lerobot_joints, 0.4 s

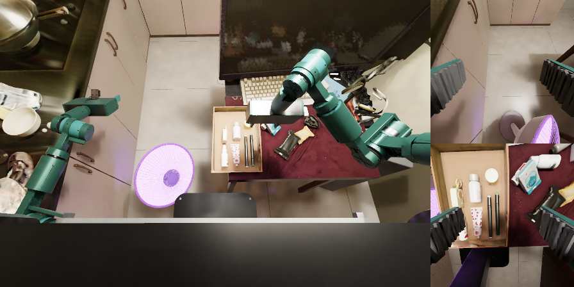R joints -66 85 60 -105 9 113 49, 398 -173 191, 21 -1 -98, -1 -100 0, 79. L joints 79 89 -93 -79 12 42 -18, 559 452 113, 76 -1 -65, -1 -100 1, 80. Torso joints 33. Base. Camera 59 -2 842, 37 0 -93, 0 -100 0
{"right_j1.pos": -66.4, "right_j2.pos": 84.5, "right_j3.pos": 59.6, "right_j4.pos": -104.8, "right_j5.pos": 9.2, "right_j6.pos": 113.3, "right_j7.pos": 48.6, "right_grip.pos": 99, "left_j1.pos": 79.0, "left_j2.pos": 88.9, "left_j3.pos": -92.5, "left_j4.pos": -79.2, "left_j5.pos": 11.7, "left_j6.pos": 42.2, "left_j7.pos": -18.3, "left_grip.pos": 100, "t1.pos": 33.3, "forward.pos": 0.0, "left.pos": 0.0, "turn_left.pos": 0.0}

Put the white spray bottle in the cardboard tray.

{"right_j1.pos": -66.4, "right_j2.pos": 83.4, "right_j3.pos": 60.0, "right_j4.pos": -105.5, "right_j5.pos": 10.0, "right_j6.pos": 112.8, "right_j7.pos": 47.9, "right_grip.pos": 100, "left_j1.pos": 79.0, "left_j2.pos": 88.9, "left_j3.pos": -92.5, "left_j4.pos": -79.2, "left_j5.pos": 11.7, "left_j6.pos": 42.2, "left_j7.pos": -18.3, "left_grip.pos": 100, "t1.pos": 33.3, "forward.pos": 0.0, "left.pos": 0.0, "turn_left.pos": 0.0}
